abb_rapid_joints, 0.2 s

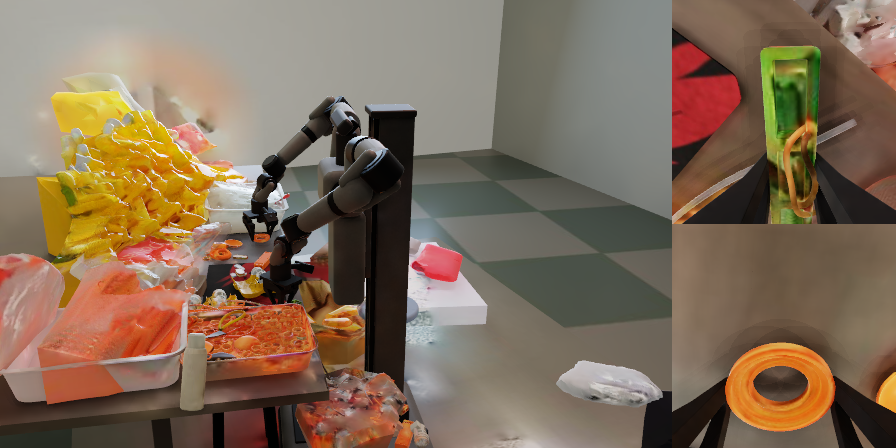R joints -98 89 -117 -116 -12 -4 -52, 280 -325 24, 1 0 -100, 92 38 1, 59. L joints -100 88 -122 -134 -29 -6 -54, 233 217 26, 1 1 -100, -66 75 0, 24. Torso joints 443. Base. Camera 281 1784 833, -12 -93 -34, -99 12 0
T_ROB_R: MoveAbsJ [-97.8,89.1,-116.9,-115.8,-11.6,-3.8,-51.8], vmax, fine, tool0;
T_ROB_R: g_MoveTo 58.7;
T_ROB_L: MoveAbsJ [-100.0,88.3,-122.3,-134.0,-28.9,-6.0,-54.2], vmax, fine, tool0;
T_ROB_L: g_MoveTo 24.2;
Set_torso [443.3];
Set_base [0.0,0.0,0.0];

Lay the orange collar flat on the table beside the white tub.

T_ROB_R: MoveAbsJ [-93.5,90.9,-113.5,-117.2,-13.0,-3.4,-51.8], vmax, fine, tool0;
T_ROB_R: g_MoveTo 55.0;
T_ROB_L: MoveAbsJ [-96.4,89.6,-119.8,-134.8,-30.2,-5.6,-54.2], vmax, fine, tool0;
T_ROB_L: g_MoveTo 37.9;
Set_base [-0.1,0.0,0.0];
